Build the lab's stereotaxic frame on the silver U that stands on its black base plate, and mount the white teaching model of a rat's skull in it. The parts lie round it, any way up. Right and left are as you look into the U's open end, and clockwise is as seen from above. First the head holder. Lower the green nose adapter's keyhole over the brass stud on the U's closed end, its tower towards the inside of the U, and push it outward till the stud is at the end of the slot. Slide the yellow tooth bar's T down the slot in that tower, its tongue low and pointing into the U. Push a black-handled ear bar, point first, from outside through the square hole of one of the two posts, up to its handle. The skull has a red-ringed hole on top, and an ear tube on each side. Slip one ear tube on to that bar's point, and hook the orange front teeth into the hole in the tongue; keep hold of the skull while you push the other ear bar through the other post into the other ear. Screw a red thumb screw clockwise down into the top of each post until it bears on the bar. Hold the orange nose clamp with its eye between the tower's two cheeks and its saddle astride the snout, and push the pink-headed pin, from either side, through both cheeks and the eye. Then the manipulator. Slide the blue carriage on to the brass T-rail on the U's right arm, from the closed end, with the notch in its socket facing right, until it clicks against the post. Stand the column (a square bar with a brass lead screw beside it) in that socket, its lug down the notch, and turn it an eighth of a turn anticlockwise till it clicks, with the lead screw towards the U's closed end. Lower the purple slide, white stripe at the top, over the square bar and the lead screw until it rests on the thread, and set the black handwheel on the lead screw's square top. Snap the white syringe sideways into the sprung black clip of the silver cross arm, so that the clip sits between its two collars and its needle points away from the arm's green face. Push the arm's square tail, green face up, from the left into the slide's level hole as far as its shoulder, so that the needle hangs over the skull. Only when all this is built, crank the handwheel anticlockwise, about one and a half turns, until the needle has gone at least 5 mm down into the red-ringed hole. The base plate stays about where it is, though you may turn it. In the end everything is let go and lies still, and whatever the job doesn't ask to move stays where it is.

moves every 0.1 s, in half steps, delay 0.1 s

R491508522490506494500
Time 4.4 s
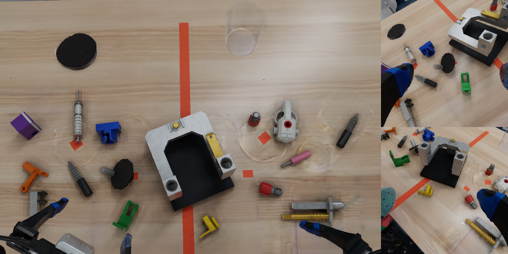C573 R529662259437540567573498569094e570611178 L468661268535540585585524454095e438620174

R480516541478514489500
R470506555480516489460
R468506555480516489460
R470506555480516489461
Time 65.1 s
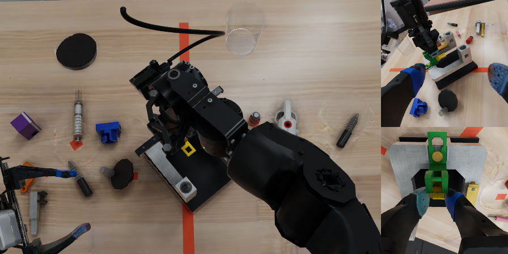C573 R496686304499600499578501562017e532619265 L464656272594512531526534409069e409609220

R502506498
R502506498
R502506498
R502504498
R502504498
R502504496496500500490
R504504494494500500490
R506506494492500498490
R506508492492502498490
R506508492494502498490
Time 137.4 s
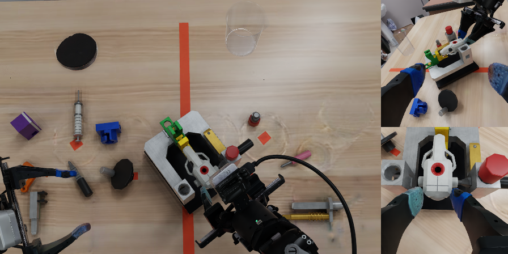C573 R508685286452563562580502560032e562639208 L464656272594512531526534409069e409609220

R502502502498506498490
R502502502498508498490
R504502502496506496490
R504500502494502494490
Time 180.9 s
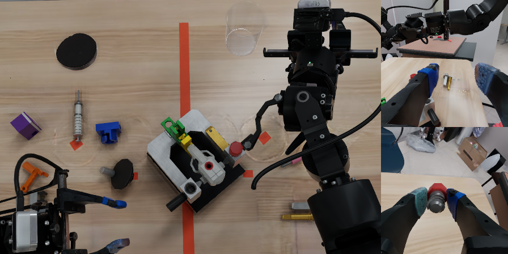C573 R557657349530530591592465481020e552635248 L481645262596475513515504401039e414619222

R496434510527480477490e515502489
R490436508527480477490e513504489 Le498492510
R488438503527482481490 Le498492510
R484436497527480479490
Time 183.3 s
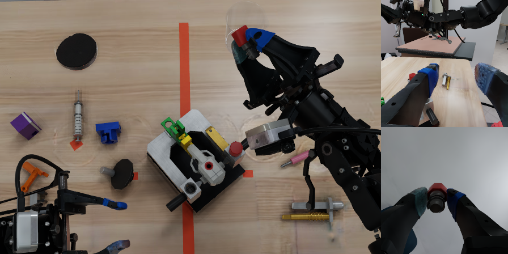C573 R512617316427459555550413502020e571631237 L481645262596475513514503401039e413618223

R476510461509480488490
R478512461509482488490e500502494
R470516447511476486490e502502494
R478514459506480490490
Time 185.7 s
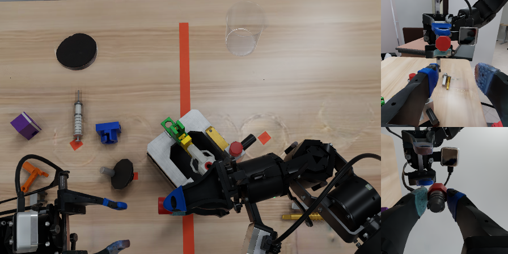C573 R489641265405493469507400503020e569631240 L481645262596475513514503401039e413618223

R493506486500490496490
R492506490502492498490
R492506490502492498490
R493506488502492496490e501490516
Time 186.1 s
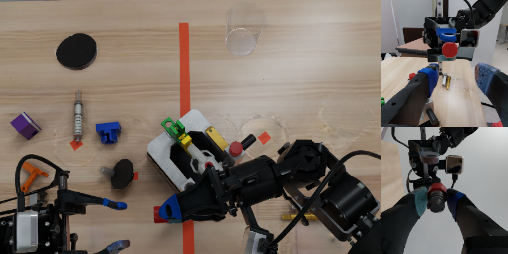C573 R488643262407495464504400503020e568631241 L481645262596475513514503401039e413618223

R494504492502494498490e503488516
hold
R504500504
R504498504
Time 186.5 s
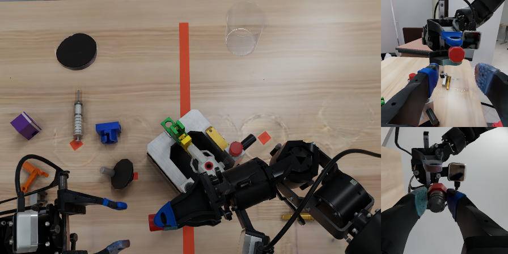C573 R486644260409496460503400503020e568630243 L481645262596475513514503401039e413618223

R502500504
hold
hold
hold
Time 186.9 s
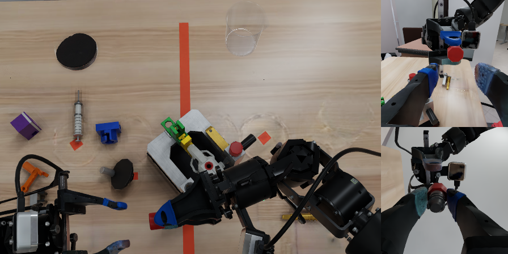C573 R486644260408496460503400502020e568630243 L481645262596475513514503401039e414618223

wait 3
L514498503502500500500
L526496507
L520496505
L520494503
L522496503
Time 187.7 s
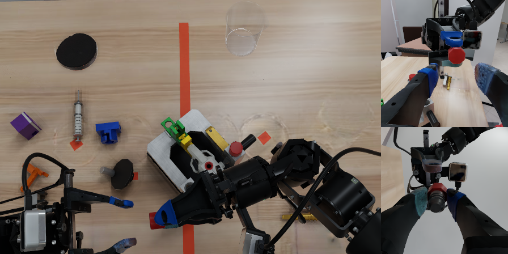C573 R486644261408496460503400502020e568630243 L484646263596476513515503401039e414619224

L522492503
L514494503
L512494503
L516496503
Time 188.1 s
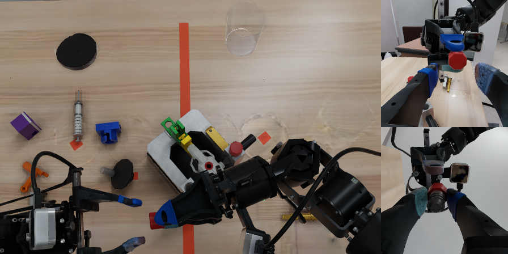C573 R486644261408496460503400502020e568630243 L487645263596476513515503401039e414620224

L518494503
L520494503
L512494503502500498460
L506496500502500498460
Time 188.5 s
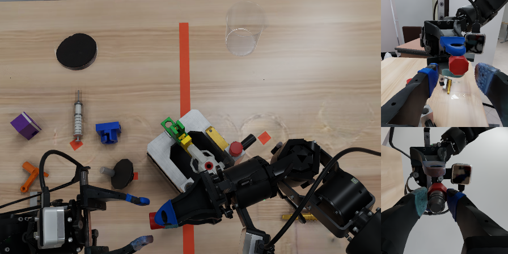C573 R486644261408496460503400502020e568630243 L489645263596476513515503401032e415620224

L504498500502500498475
L504498502500500498480
L504498502500500498480
L504496500500500498480
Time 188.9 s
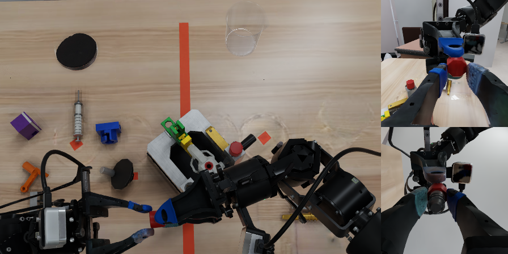C573 R486644261408496461503400502020e568630243 L490645263596476513514504401021e415620224

L502496500
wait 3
R500500500500500500518
R500500502500500500518
R500500502500502500514
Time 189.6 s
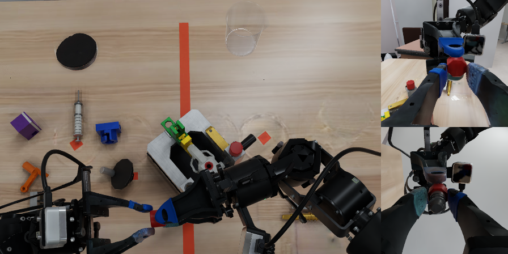C573 R487644261408496461503400502029e568630243 L490644264596475513515504401021e415621224

L498504500
R518498511 L498504500
R537498520 L498504500
R547504524
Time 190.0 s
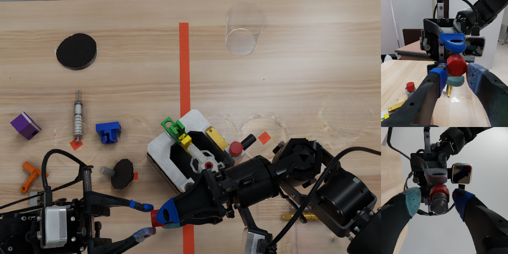C573 R488644261409496460503400503037e569630243 L490644264596474513515504401021e415621224

R545504526e518478509
R539504520488510499500e522480501
R537508514474514495500
R534514510468514495533 L500500500
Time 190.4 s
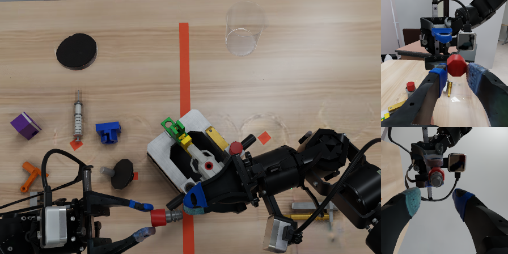C573 R496643266407493464504400508037e572627244 L490644264596475513515504401021e415621224

R534514510468516497533
R534516510466516496519 L504508504499500516490
R536518510466516494500 L510516508497500530490
R536520510468516495500 L510514510494500534490
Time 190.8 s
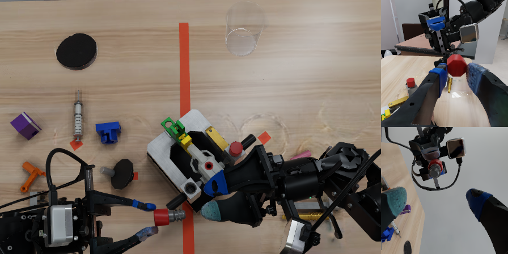C573 R502645268404488476504405530069e575626240 L491646264597482514515504401021e415620224

R536522510468516495500 L509512512494500534490
R536522510466516496500 L509512512496500534490
R536522510466516496500 L512512511497500532490
R536526510466516494500 L512512511497502532490
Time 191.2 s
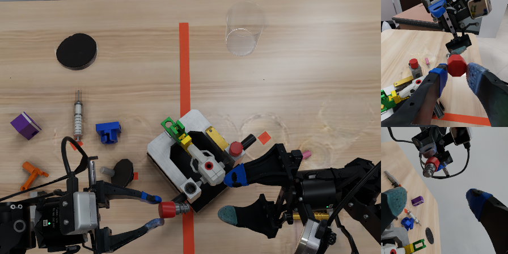C573 R508649271402486490507414551069e578625237 L493650267599507515515503401021e412616225

R536528510468516495500 L512512511496502534490
R536530512468516497500 L509512512496500534490
R536532512466516496500 L510512510496500534490
R536532510466516494500 L509512512496500534490
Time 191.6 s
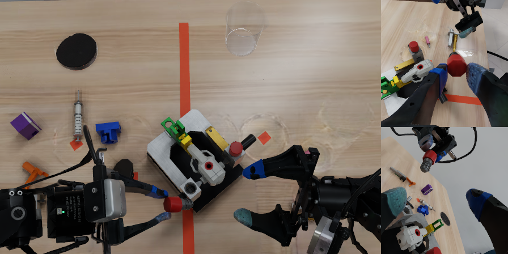C573 R515653274401486504512428568069e579625234 L494654270593533514514503401021e412614227

R536534508466514494500 L512512511496500534490
R536536510468514495500 L514512511497502532490
R536538510468516495500 L516512509497502532490
R536540510466516496500 L514514511496500534490
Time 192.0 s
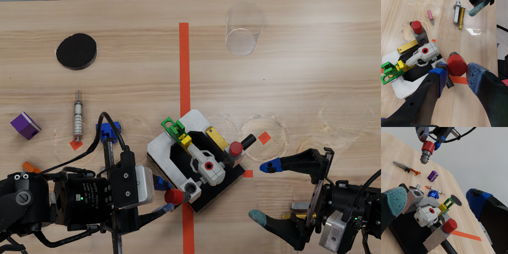C573 R521659277402491516519445581069e579625232 L495658273582556514515504401021e414614232

R536542508466516496500 L514514509494502534490
R534544510466516494500 L514514509494502534490
R530546507466514496500 L514514511496500534490
R514530505480508499500 L512514511496500534490
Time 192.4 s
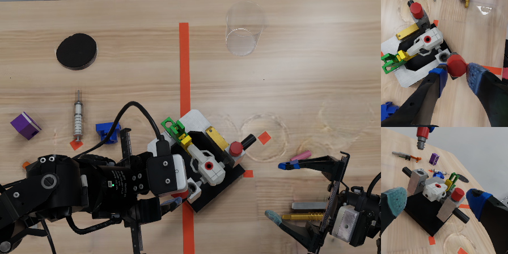C573 R529667280404499528527464589069e579626231 L497662275565575512515503401021e419616240

R500512498492502500500 L509516512494500534490e546524540
R496502498 L509516512494500534490e552528538
R496502498 L511516513495498532490
R496502498 L510518510495500532490
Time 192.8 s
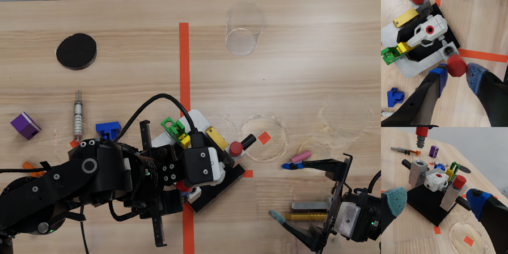C573 R531670280405501531529469591069e579626231 L498665278545589510514503401021e428620249

R494502498 L508516510497500528490
R496502498 L506512504497500518490
R496502498 L502512502498500510490
L498514502
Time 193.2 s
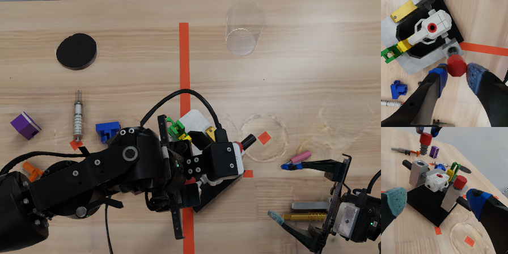C573 R530670280405501531529470591069e578627231 L500668279531595507514503401021e435620255

L498516500
L500518498500500504490
L502518496
L502512494
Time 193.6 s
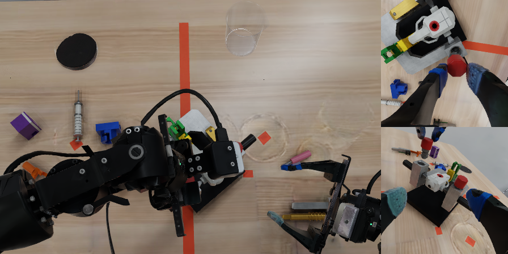C573 R530670280405501531529470591069e578627231 L500670280528596508515504401021e436621255

L500506496
L500502496
L500502496
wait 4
L502504498
L502510498
